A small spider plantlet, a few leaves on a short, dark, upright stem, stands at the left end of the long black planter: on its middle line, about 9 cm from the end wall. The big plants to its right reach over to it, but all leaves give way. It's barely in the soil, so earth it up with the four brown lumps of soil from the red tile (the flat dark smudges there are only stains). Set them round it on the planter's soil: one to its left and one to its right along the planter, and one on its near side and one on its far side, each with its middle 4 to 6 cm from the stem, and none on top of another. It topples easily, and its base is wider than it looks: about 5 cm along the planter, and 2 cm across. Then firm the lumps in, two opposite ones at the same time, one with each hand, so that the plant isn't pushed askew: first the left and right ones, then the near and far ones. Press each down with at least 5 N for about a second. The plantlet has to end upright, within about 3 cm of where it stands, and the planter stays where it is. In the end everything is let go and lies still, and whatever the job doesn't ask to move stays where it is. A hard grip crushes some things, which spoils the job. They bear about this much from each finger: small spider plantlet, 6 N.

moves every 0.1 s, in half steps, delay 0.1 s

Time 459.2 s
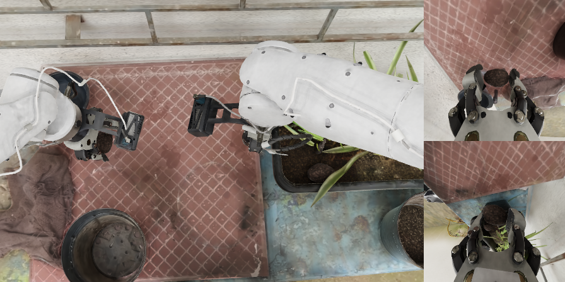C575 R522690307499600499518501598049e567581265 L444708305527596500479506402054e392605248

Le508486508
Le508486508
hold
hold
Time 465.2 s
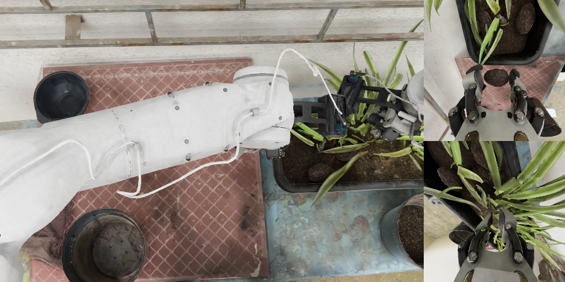C575 R582693310486599497545509589013e609589249 L534686304525596511501511401054e449600265

R516500503498514502487e510512493 L538504500
R510498503498514504487 L532514500502496500490
R510498503498512502500 L526516499
R510498503498510502500 L520514499
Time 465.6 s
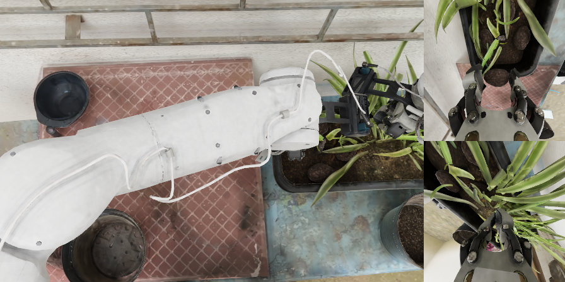C575 R585692311484599498552510585000e610590248 L541687304525596512504511401054e456603264

R508500502498508502500 L516512499e514522495
R508500500498506502500 L514510499e510522495
R506500500498506500500 L516508495
R506500500498506500500 L514508497502498500490
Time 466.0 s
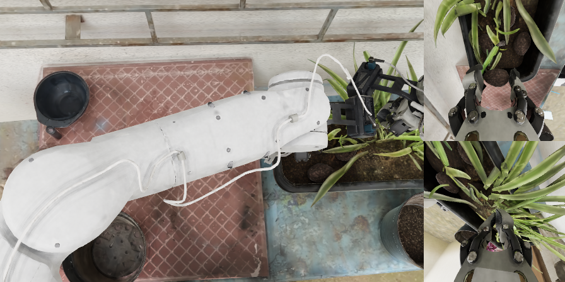C575 R586692312483598498556512582000e610590248 L544689304525596512504512401054e459606263

R506502500 L512508499
R506502502498504502500 L512508499
R504500500 L508506500
L504502500
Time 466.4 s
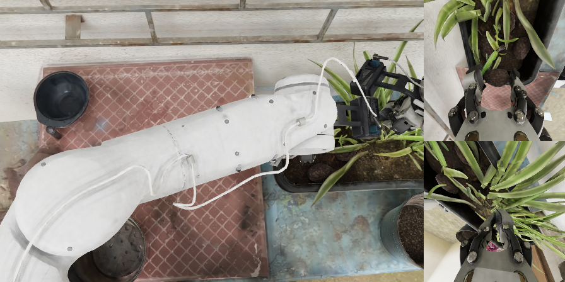C575 R587692312482598497558513580000e610590248 L546690304525596513505512401054e461607262

L500502500
hold
hold
hold
hold
